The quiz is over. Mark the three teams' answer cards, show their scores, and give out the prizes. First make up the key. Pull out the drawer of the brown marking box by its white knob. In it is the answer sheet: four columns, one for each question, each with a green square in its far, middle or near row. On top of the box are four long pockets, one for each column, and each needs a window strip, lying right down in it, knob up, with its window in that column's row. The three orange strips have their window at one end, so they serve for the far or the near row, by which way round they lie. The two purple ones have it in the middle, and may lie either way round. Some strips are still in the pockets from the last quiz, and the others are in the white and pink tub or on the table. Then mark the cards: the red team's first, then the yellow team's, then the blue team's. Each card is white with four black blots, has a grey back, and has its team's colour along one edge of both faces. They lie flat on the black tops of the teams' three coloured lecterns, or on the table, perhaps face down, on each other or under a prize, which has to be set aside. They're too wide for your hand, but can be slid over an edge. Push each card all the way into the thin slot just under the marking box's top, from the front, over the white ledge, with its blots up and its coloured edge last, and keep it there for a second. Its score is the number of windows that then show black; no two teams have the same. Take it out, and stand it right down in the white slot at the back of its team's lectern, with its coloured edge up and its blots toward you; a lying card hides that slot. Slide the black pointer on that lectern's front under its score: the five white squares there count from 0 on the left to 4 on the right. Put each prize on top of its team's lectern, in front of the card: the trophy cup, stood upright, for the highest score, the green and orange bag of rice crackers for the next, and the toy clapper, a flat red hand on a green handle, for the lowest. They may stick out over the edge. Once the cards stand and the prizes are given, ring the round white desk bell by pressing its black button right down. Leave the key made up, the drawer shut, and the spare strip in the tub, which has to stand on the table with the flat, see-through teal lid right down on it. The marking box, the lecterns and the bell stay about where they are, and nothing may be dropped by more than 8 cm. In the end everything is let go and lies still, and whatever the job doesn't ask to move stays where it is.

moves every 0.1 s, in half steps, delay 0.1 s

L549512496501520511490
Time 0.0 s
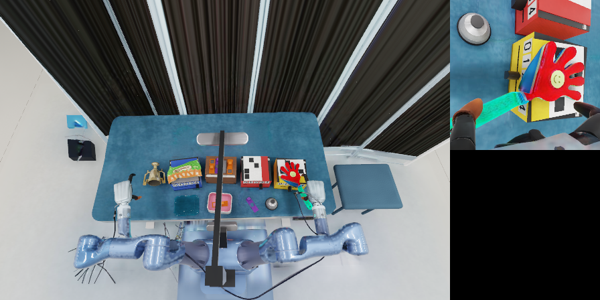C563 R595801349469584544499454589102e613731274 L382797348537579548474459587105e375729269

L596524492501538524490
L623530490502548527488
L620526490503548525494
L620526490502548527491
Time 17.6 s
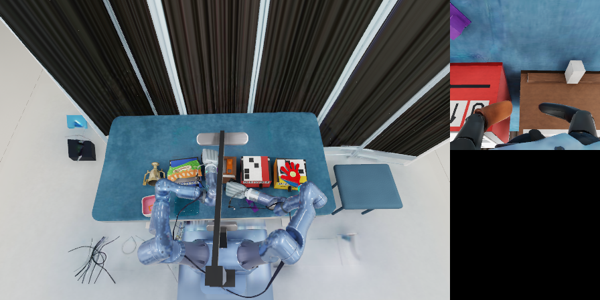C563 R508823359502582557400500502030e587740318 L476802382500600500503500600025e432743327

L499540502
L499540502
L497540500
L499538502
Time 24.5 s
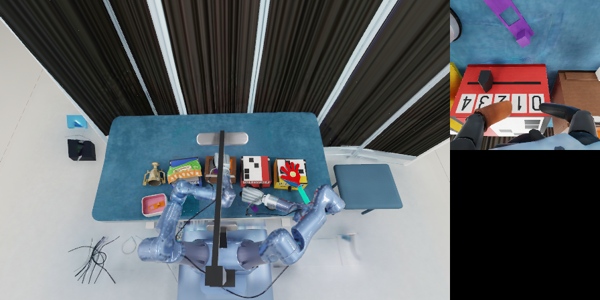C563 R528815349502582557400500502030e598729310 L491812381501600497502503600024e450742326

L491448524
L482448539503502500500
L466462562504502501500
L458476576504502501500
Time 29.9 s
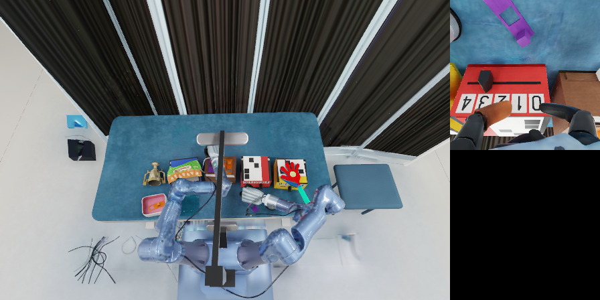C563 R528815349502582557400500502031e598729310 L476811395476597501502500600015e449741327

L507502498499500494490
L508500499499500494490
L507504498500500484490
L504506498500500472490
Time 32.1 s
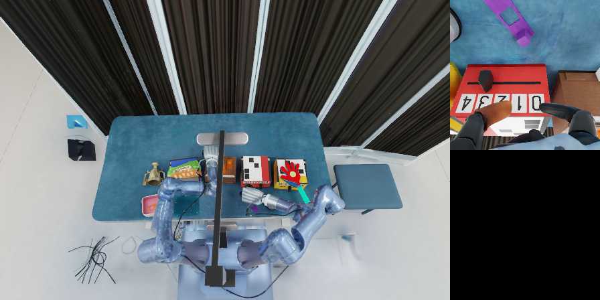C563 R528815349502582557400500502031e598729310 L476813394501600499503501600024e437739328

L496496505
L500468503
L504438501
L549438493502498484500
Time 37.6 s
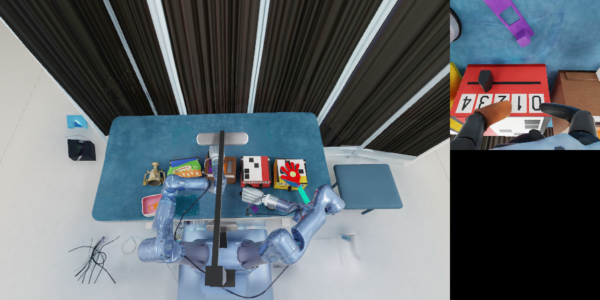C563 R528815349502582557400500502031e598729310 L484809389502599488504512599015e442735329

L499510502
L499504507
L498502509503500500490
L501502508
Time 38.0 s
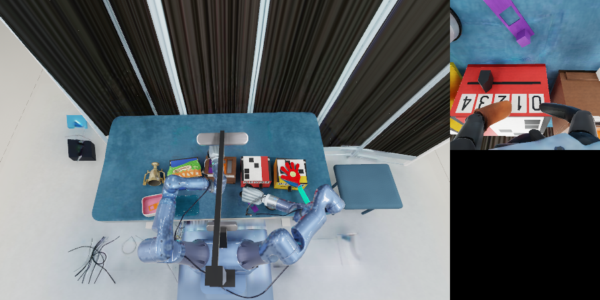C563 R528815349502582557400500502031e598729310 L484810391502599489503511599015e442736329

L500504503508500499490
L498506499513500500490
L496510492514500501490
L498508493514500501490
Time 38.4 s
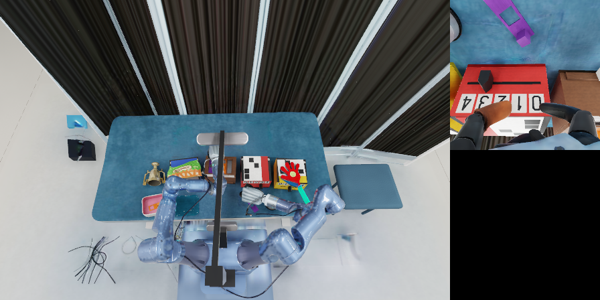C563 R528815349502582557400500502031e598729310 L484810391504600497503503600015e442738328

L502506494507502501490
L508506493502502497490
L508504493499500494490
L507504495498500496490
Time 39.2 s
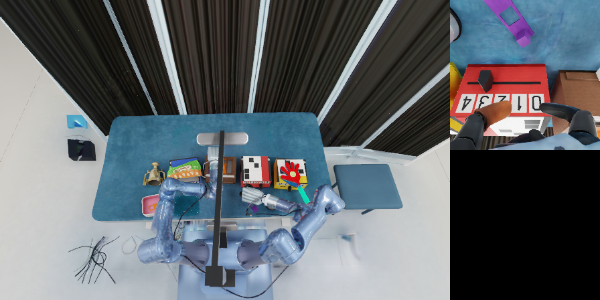C563 R528815349502582557400500502031e598729310 L485811391522598500503499600015e435741327

L495508493496502482490
L497508495
L498508493
L499508494
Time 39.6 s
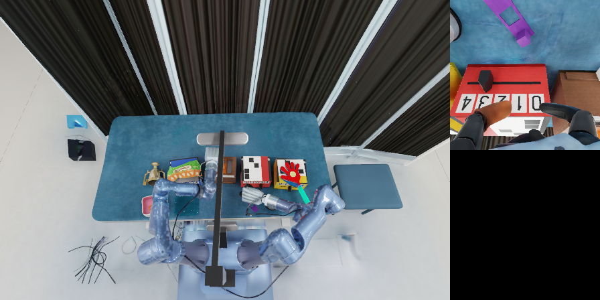C563 R528815349502582557400500502031e598729310 L485811391527596500504499600015e430741327

L499508494
L499508494
L499508494
L499508494
L499508494
L499506494
L499506494
L499506494
L499506494
L498498493495500496490
L498490493492498491490
L499486494488498483490
L500482500489500476490
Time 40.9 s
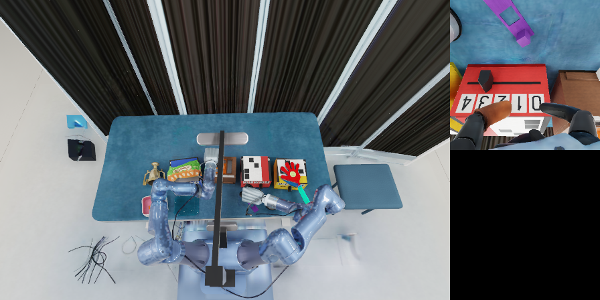C563 R528815349502582557400500502031e598729310 L485811389533594494503506600015e426740326

L498480503488498473490
L495482503485498473490
L496484505492500484490
L497488508
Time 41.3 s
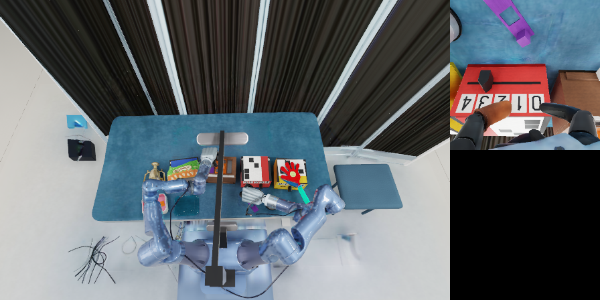C563 R528815349502582557400500502031e598729310 L484809389549586486504514599015e419738325

L502492504
L500494503
L500494503
L499494504
L499494504
L499494504
L499494504
L499494504
L499494504
L499494504
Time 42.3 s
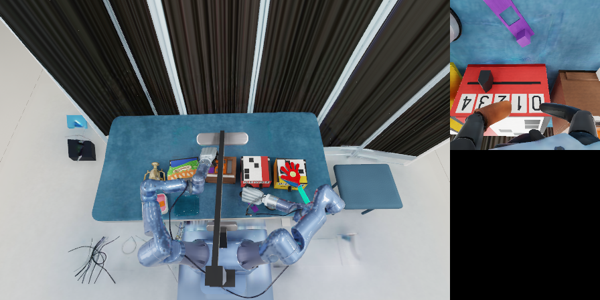C563 R528815349502582557400500502031e598729310 L484809389549586486504514599015e418738325

L499496504
L500498503
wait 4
L500502503
L499506502
L500510500500498500490
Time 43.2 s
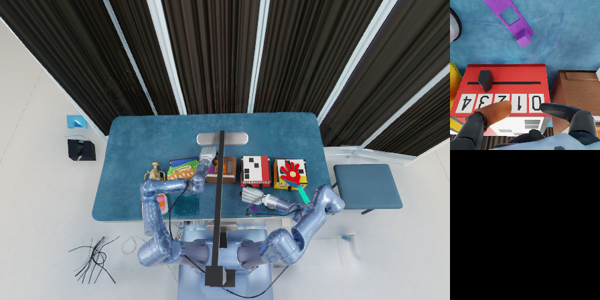C563 R528815349502582557400500502031e598729310 L484808389549586486504513599015e418739325

L498512499
L499508502
L499504507503500500490
L500502510
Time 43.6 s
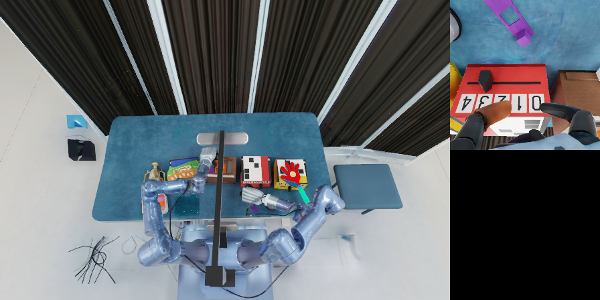C563 R528815349502582557400500502031e598729310 L484810390549586488503512599015e419740325

L501504508503500500490
L499504504508500499490
L497506500514500498490
L498510493513500500490
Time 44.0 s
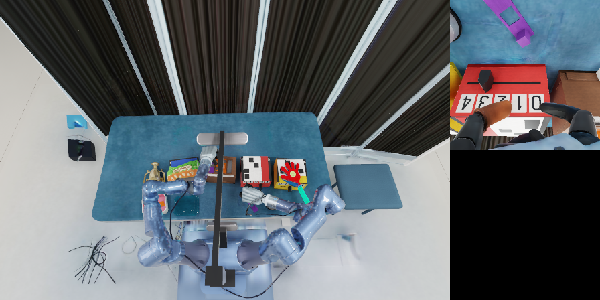C563 R528815349502582557400500502031e598729310 L484810392550587493503506600015e419742324

L500510490513500500490
L498506493507500501490
L492506494502500504490
L491504495499500507490
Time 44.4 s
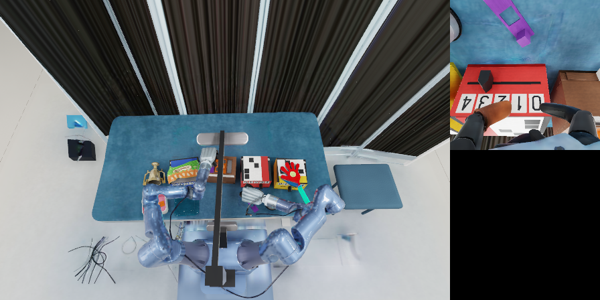C563 R528815349502582557400500502031e598729310 L484810391549587498503500600015e418746322

L488504496499500507490
L495506496499500514490
L500508497499500524490
L505510497500498528490
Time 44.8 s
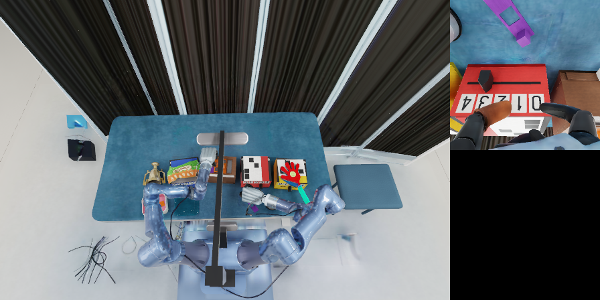C563 R528815349502582557400500502031e598729310 L483811391539592499504500600015e422745324

L507512495500498528490
L504510495499500517490
L501508496
L499506494
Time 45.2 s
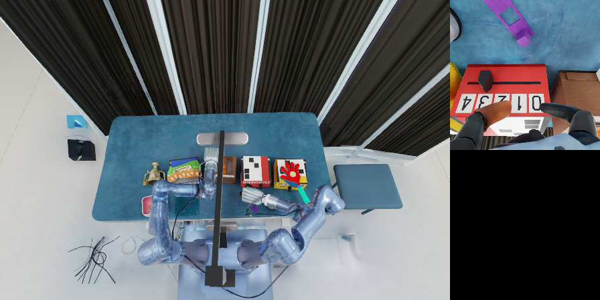C563 R528815349502582557400500502031e598729310 L484811391528596500503499600015e429744326

L499506494
L499508494
L498508496
L499506494
L499506494
L498508496
L498508496
L499506494
L499506494
L498508496
L499504494503500500490
L501500496508502499490
L502500491506502499490
L499500489
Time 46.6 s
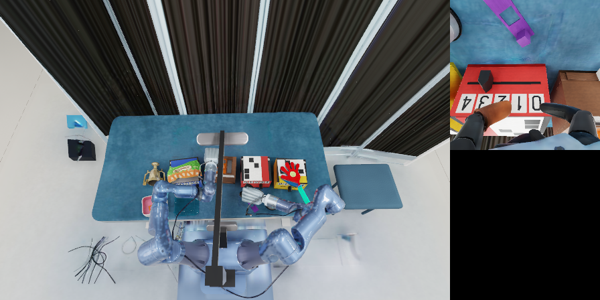C563 R528815349502582557400500502032e598729310 L484811390528596503504495600015e429744326

L498506493496500499490
L498510499493500499490
L498510499493500499490
L498506499
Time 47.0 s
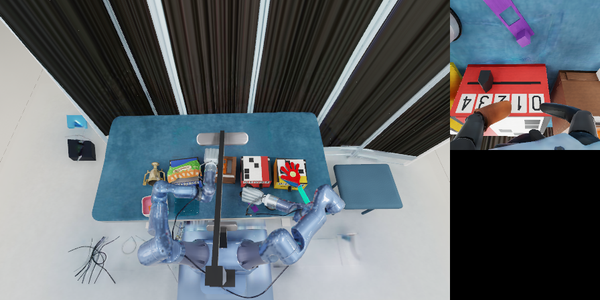C563 R528815349502582557400500502032e598729310 L484812390528596501504498600015e428744326

hold
hold
hold
R500516497484526510500 L498502499499500502521
R501530493468554518500 L498502499499500502521
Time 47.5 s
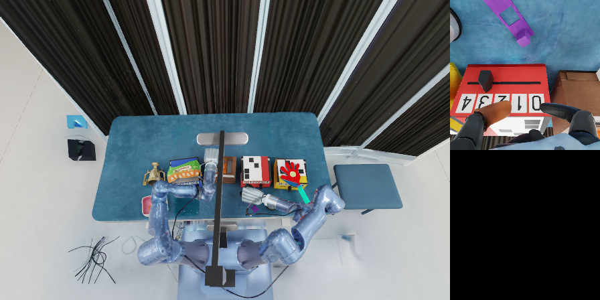C563 R528816349503584554400498509032e599731308 L484812390528596500505499600015e428744326

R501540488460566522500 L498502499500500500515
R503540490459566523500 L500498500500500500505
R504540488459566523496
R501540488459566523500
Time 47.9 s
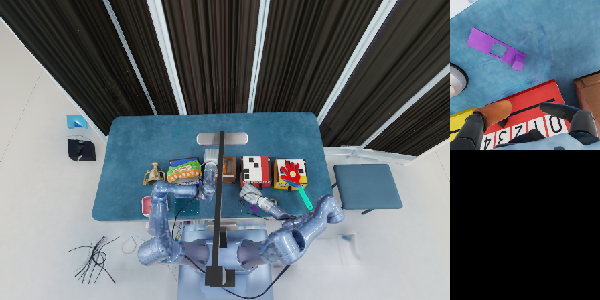C563 R528824347509596527416493554032e601743302 L484813389528596499504499600024e428743326

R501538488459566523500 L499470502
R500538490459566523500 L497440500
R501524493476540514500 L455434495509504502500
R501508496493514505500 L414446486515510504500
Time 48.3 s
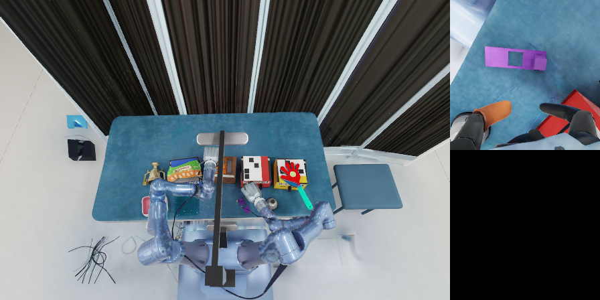C563 R528830346500600500444500583032e598753299 L482804389528596501507498600024e422739325

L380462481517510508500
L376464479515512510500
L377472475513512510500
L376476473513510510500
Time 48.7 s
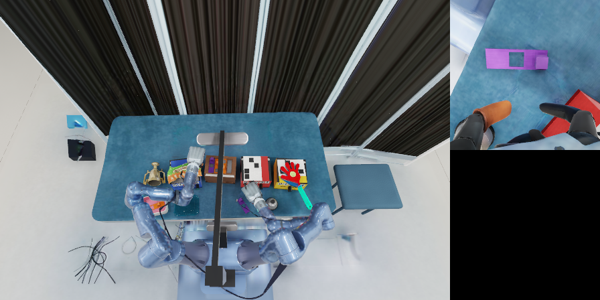C563 R528830346500600500445500584032e598754299 L458797384523597509515488598024e401732316

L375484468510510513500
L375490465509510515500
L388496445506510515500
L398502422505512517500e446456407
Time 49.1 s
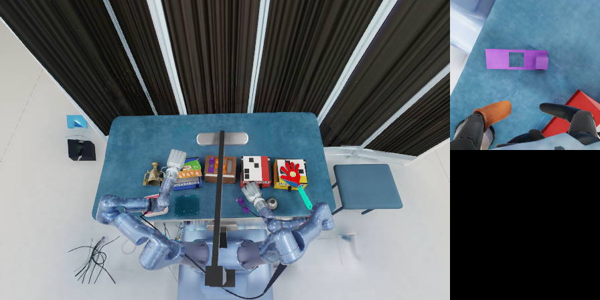C563 R528830346500600500445499584032e598754299 L434794377515598514523483596024e384724299

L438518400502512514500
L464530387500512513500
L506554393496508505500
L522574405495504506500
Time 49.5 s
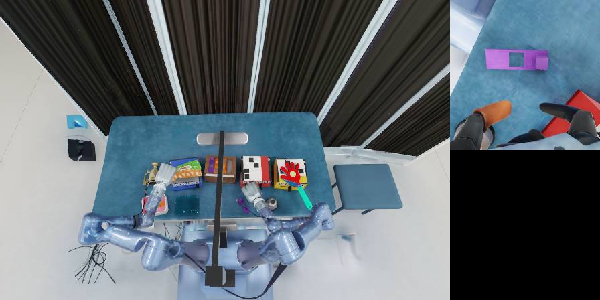C563 R528830346500600500445499584032e598754299 L425800356507599514532485594024e378725285

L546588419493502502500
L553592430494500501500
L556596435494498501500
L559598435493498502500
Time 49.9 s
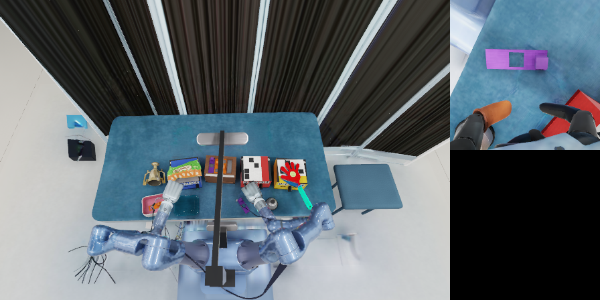C563 R528830345500600500445499584032e598754299 L434819341503599510533490594024e380743278

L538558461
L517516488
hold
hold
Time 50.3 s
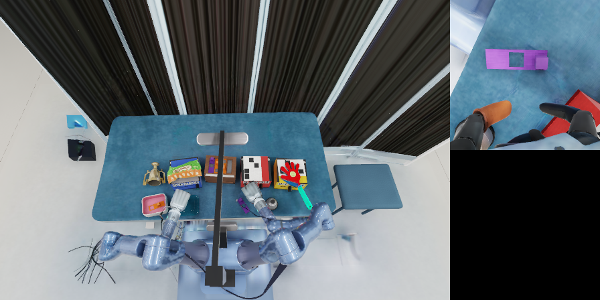C563 R528830345500600500445499584032e596756299 L439826336503600508533492594024e384753276

hold
R455506495
R412514489
R423528488
R467542497
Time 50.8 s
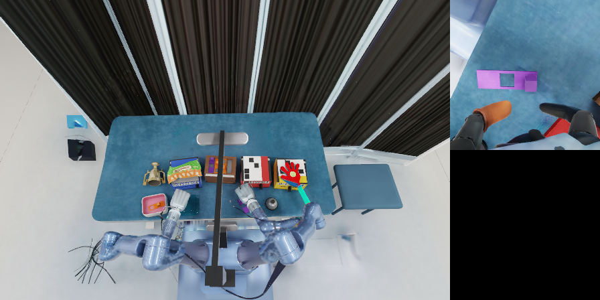C563 R516833344499600500445499584032e590763301 L439826337503600508533492594024e384753276

R496548502
R496546499
R498526499498498499470
R497508498498498499470
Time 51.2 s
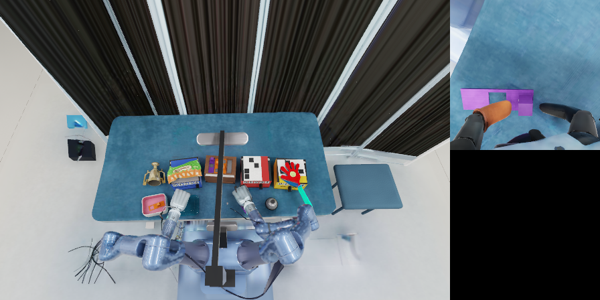C563 R516842344500600500445500584014e586767300 L439826337503600508533492594024e384753276

R497500500500498500491
R499500502500500500491
R500500500500500500491
R502500501
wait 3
R499472502
R499446502
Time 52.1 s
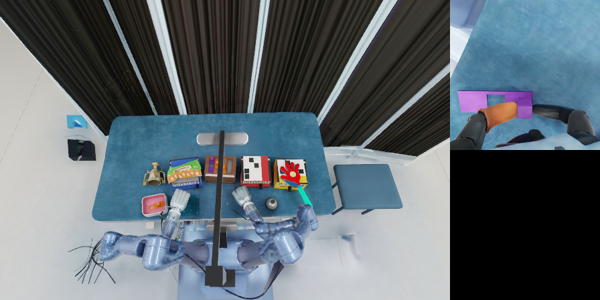C563 R516840343500600499445501583014e587766301 L439826337503600508533492594024e384753276

R501426511500500500491
R505422517498500496491
R503408538496500486491
R502400555492500481491
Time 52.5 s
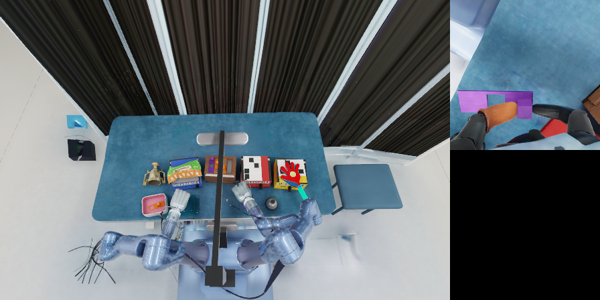C563 R516824347505600498444505583014e587756309 L439826337503600508533492594024e384753276

R499394566492502481491
R500398564492504481491
R498404570493510487491
R501410580493518489491
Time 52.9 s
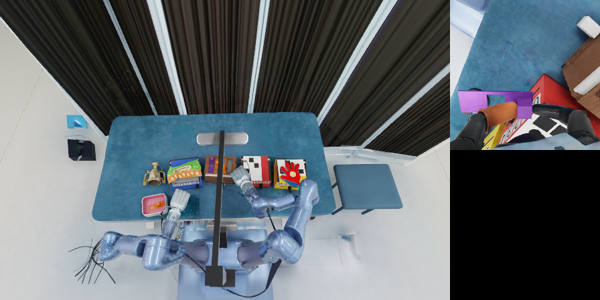C563 R517803361518598492449516584014e580737323 L439826337503600508533492594024e384753276

R497424592498534503491
R492434598502548517491
R485450587505552529491
R470456576508552542491
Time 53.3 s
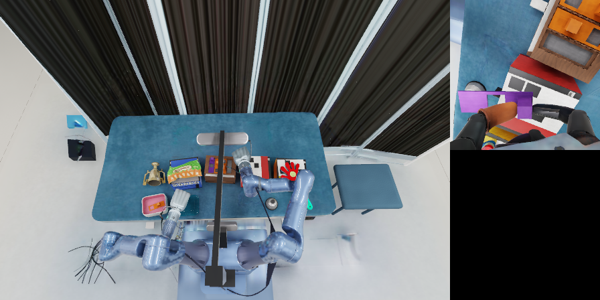C563 R516789381504599489476512596014e571728329 L439826337503600508533492594024e384753276

R452506561503546538491
R438548553498540532491
R434584529491526521491
R440590521490516513491
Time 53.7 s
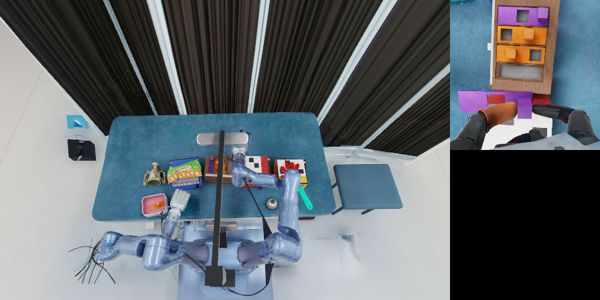C563 R504799392477597491504511599014e558737331 L439826337503600508533492594024e384753276

R463578509493506505491
R482562501
R496532502
R500512500
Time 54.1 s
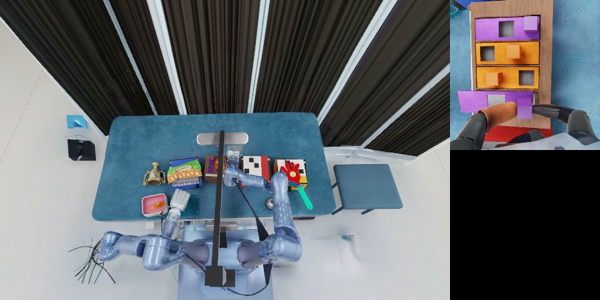C563 R501809393475596489505513599014e552742330 L439826337503600508533492594024e384753276

hold
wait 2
R500504500499500502491
R500508500496500502491
R500512500494500501491
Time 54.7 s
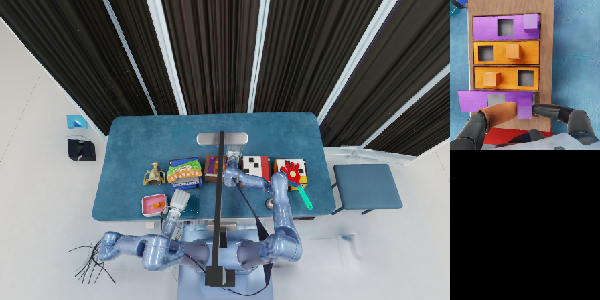C563 R501809393475596488505513599014e552743330 L439826337503600508533492594024e384753276

R497512500494498501491
R496508502
R495502506
R498500509503500500490
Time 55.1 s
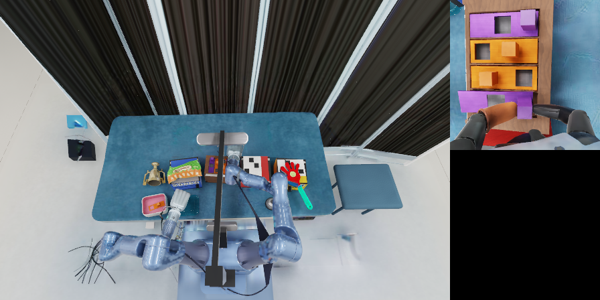C563 R501811395475596486505515599014e552743330 L439826337503600508533492594024e384753276

R497498508
R498500503508500499490
R497502498513500500490
R499504494514498498490
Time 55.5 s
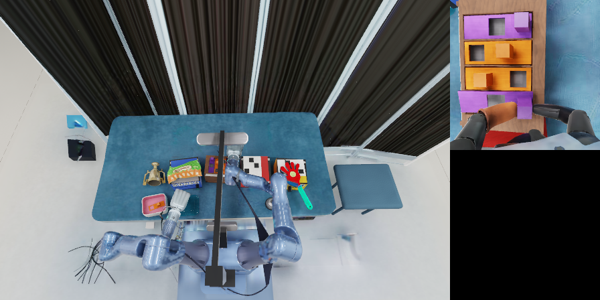C563 R500811395475596493505508600014e552745330 L439826337503600508533492594024e384753276

R504504495514500498490
R505502497508500496490
R508504496502500494490
R508500499502500494490
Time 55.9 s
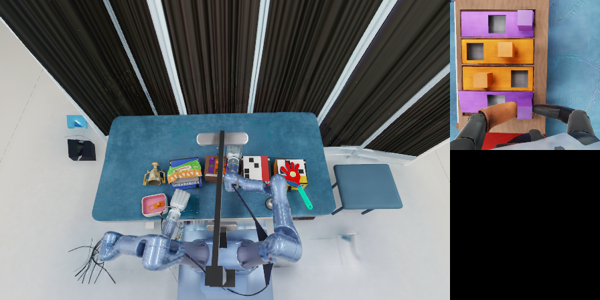C563 R501811395476597498505504600014e552746329 L439826337503600508533492594024e384753276

R507500498501500493490
R501502498500500484490
R497506498499500476490
R495506496497500472490
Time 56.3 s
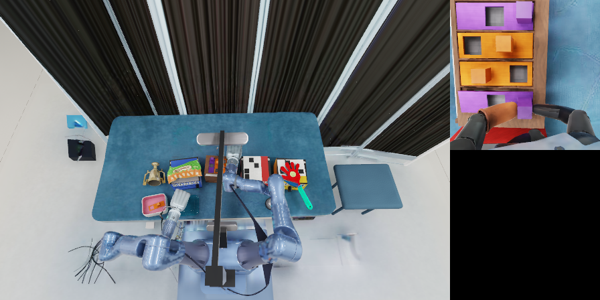C563 R502812395487599498505503600014e547746329 L439826337503600508533492594024e384753276

R495506496497500472490
R495504496498502483490
R498502496
hold
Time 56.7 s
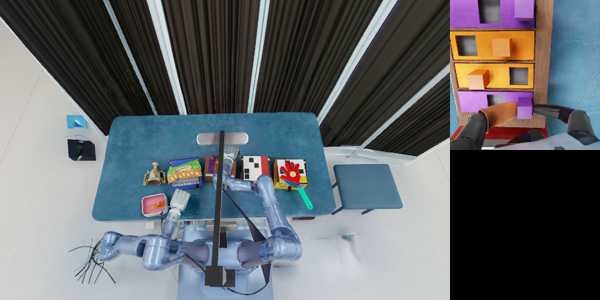C563 R501812394499600497506503600014e539745329 L439826337503600508533492594024e384753276

hold
hold
R500502497500500500521 L489520504489500504539
R498502499500500500521 L478540508475500509539
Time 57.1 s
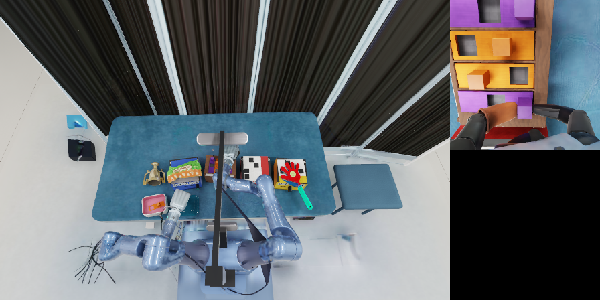C563 R501813394499600497506504600018e539745329 L437829337501600502533498595049e384751279

R500500500500500500515 L473546512471500510540
R500500500500500500505 L474544513471500510540
L484528508482500506531
L493508505496500502514
